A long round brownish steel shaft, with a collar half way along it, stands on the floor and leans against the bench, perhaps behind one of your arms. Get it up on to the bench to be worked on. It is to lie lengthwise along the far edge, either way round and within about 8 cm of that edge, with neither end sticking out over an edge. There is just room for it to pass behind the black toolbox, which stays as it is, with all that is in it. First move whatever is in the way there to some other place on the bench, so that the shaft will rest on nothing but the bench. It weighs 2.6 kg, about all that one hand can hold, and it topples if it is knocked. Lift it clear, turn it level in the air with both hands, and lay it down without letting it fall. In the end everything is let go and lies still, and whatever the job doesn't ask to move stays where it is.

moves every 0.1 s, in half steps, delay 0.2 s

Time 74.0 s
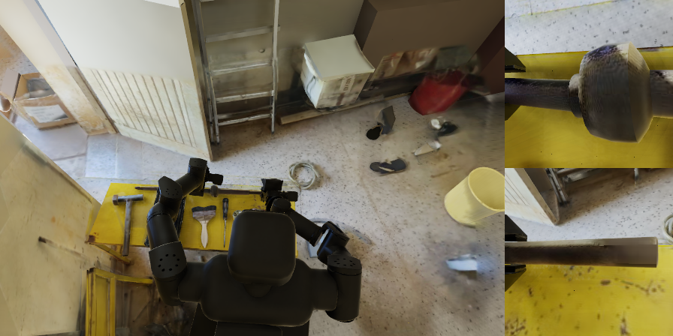C558 R514826414477583551496551414024e573756321 L422831417477597499496498400024e424728348

R503504496500500500494 L499502496500500500495
R503504496e507492507 L499502496
R505504497e508490510
R508502500499500496508 L500500500500500500508
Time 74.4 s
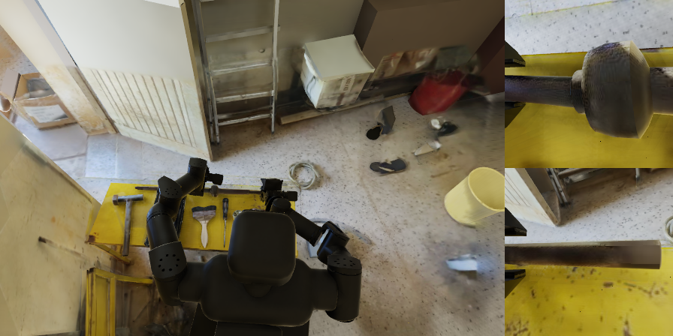C558 R513826414476583551496551414031e573755321 L422831417477597499496498400031e424728348

R506502499498500498510 L500498500500500500509
R503502496498500500514 L500498500500500500513
R503502496500500500509 L500498498500500500509
R505502497500500498514 L500498498500500500513
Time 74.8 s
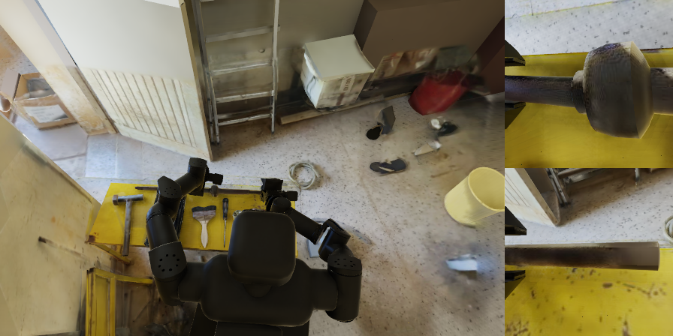C558 R514825414477583551496551414036e574754322 L422830417477597499496498400037e423728348

R507504497498502498510 L500498498500502500510
R505506497498502500506 L500500498498502500506
R503504496
R503504496
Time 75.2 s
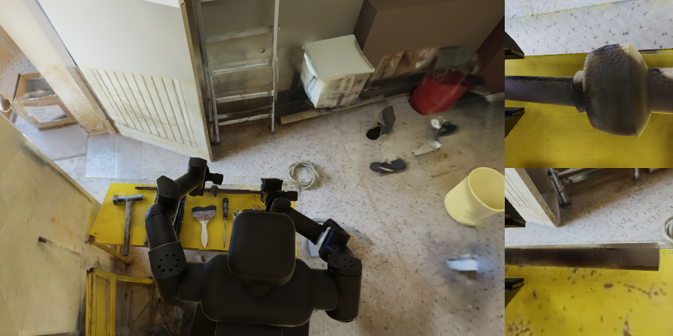C558 R514825414477583551496552414050e574754322 L422830417477597499496498400050e423727348

R503506496 L498504498
R505506497 L499504496
R505506497 L499504496
R505506497 L498502498
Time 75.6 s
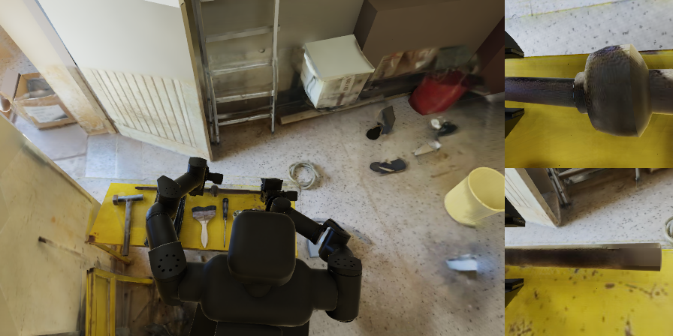C558 R513825414477583551496552414051e574754322 L422829417477597499496498400051e423727348

R505506497 L498502498
R505506497 L498502498
R504506499 L498502498
R504504499 L498502498
L498502498
hold
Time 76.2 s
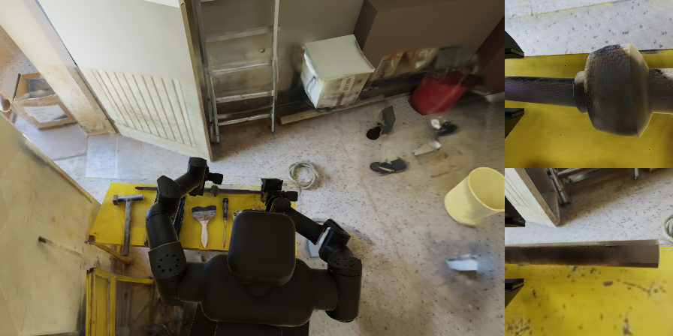C558 R514825414477583551495551414051e574754322 L422829417477597499496498400051e423727348

hold
R503496496 L500496498
R503492494 L502490498
R507480487 L508474501
R508470481 L510464502
R511456474 L515448505
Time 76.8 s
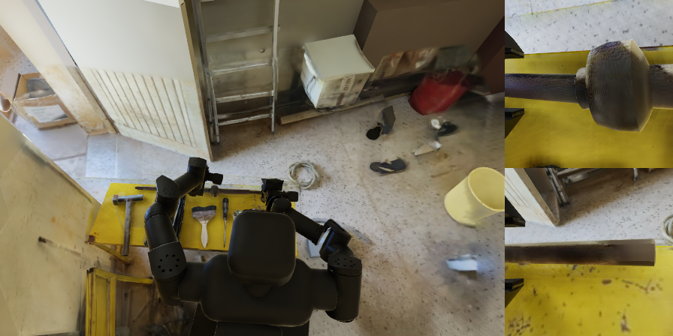C558 R514824413477583551495551414051e576754322 L422828417477597498496497400051e421726348

R512446468 L518436503
R513440464 L521426506
R514438460 L521426506
R511446463 L519434506
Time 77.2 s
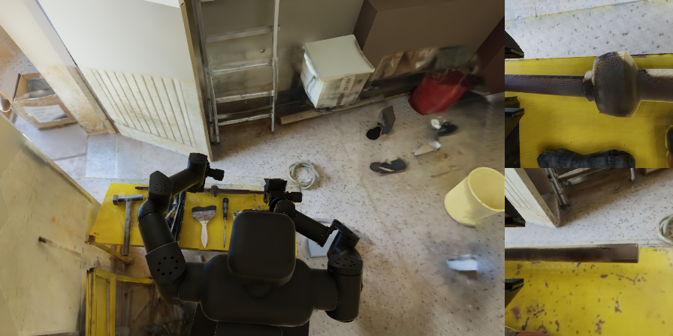C558 R518815408478583551495551414051e582753320 L424817417477597498496497400051e416719348

R508452471 L516444503
R506468481 L510462502
R504478489 L507476503
R501492494 L504490501e494504497
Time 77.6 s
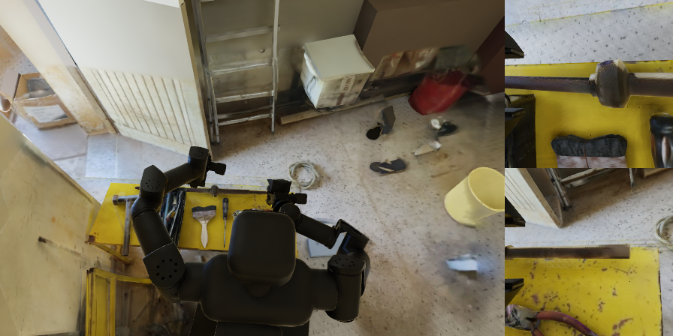C558 R520804401477583551495551414051e589751318 L427805417477597498496497400051e413713349

L502496500e496508497
hold
hold
hold
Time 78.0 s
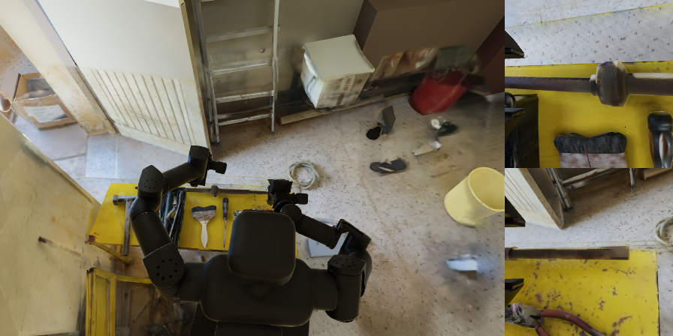C558 R520803400477583551495551414051e590751318 L428803417477597498495497400051e412712348

hold
hold
hold
hold
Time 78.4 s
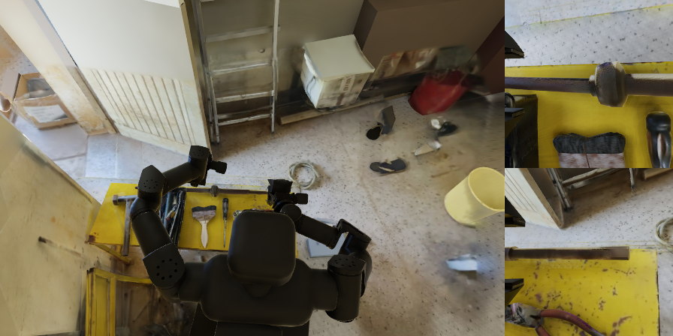C558 R520803400477583551495551414051e590751318 L428803417477597499495497400051e412712348

hold
hold
hold
hold
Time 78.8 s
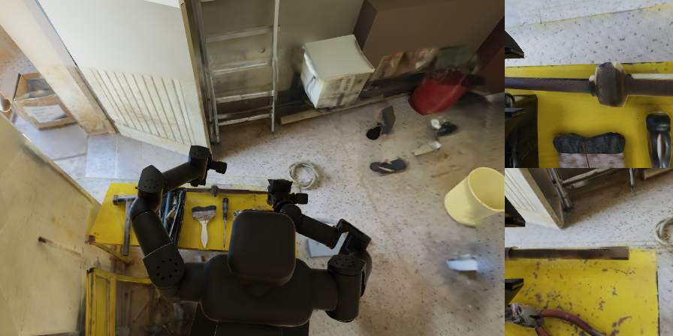C558 R520803400477583551495551414051e590751318 L428803417477597499495497400051e412712348

hold
hold
hold
hold
